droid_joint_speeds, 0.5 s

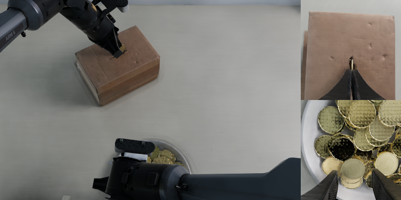R joints 72 110 -65 -5 49 85, 94 28 47, 9 0 -100, -8 -100 0, 41. L joints -19 118 -96 -20 57 46, 435 95 147, 21 -35 -91, -83 -56 2, 0. Camera 4 -8 663, 47 2 -88, 3 -100 0

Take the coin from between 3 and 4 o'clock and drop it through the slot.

[0.00, 0.08, 0.03, -0.01, -0.12, 0.02, 0.59, 0.00, 0.01, 0.06, -0.02, -0.06, 0.03, 1.00]
